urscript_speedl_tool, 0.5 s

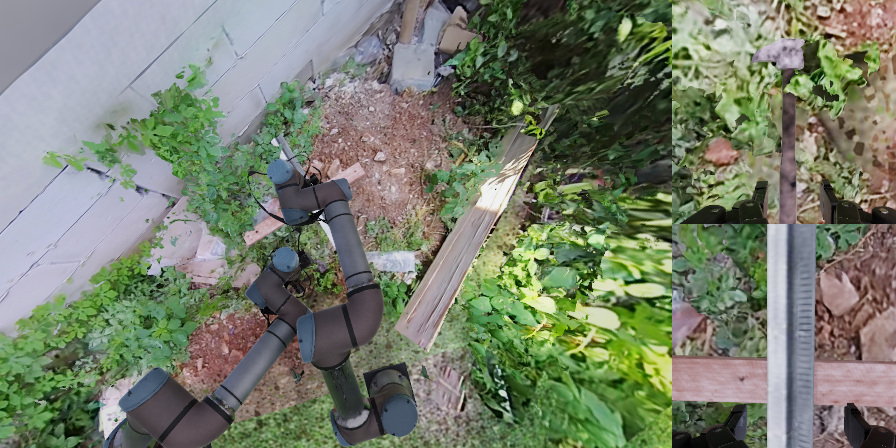R -103 1369 235, 20 98 -6, 84 -14 53, 78. L -157 1397 -102, -3 95 -30, 58 -23 -79, 44. Camera 1507, 0 100 9, 100 0 0

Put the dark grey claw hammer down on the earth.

speedl(in_tool([0.000, 0.000, 0.002, 0.00, 0.00, 0.00]), a=5) # right
rq_move(28) # right
speedl(in_tool([-0.001, 0.000, 0.001, 0.00, 0.00, 0.00]), a=5) # left
rq_move(127) # left
